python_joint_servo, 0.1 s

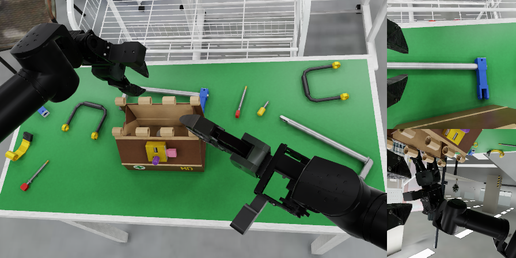R joints -81 -66 120 -115 32 -1 -35, 450 -54 284, 47 88 4, -15 4 99, 36. L joints -71 22 -82 -52 4 16 -61, 645 120 111, 19 -28 -94, -97 11 -23, 35. Camera 157 -198 915, 40 19 -90, 10 -98 -16
right.servo_j([-1.415, -1.157, 2.089, -2.005, 0.564, -0.016, -0.605])
right.gripper.move(0.036)
left.servo_j([-1.243, 0.393, -1.430, -0.911, 0.078, 0.287, -1.066])
left.gripper.move(0.035)

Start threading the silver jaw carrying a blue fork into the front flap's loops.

right.gripper.move(0.037)
left.servo_j([-1.237, 0.375, -1.433, -0.873, 0.076, 0.266, -1.058])
left.gripper.move(0.036)
